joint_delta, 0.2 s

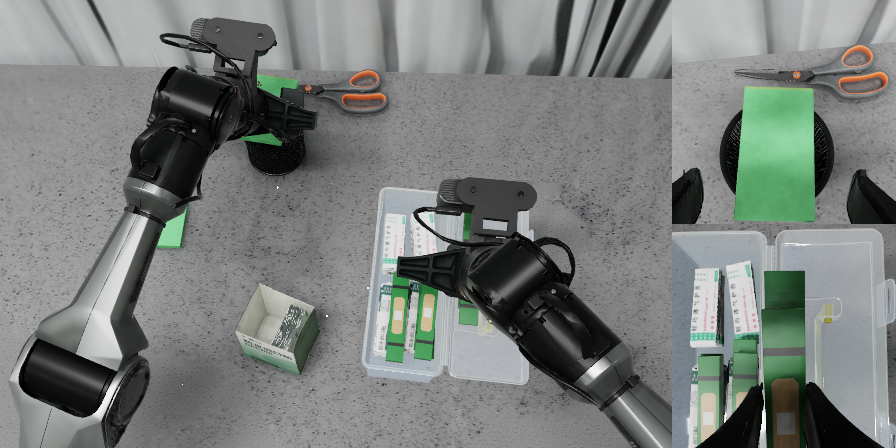R joints 36 88 -82 -16 67 44, 316 -114 134, 46 0 -89, -5 -100 -3, 19. L joints -21 116 -124 7 65 -15, 513 137 163, 66 -10 -75, -15 -99 0, 75. Camera 3 5 859, 45 4 -89, 4 -100 -2

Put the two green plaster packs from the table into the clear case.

R573527502445491595481 L500500500500500500499
